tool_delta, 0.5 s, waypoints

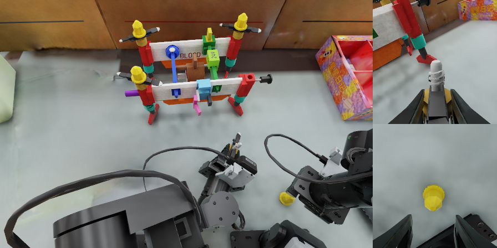R 275 484 35, -1 100 0, 74 1 -68, 48. L 120 479 149, 44 16 88, 84 27 -47, 28. Camera 553, 0 90 43, 100 0 0

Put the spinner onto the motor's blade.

R498500550500500500501 L500500500500500500472
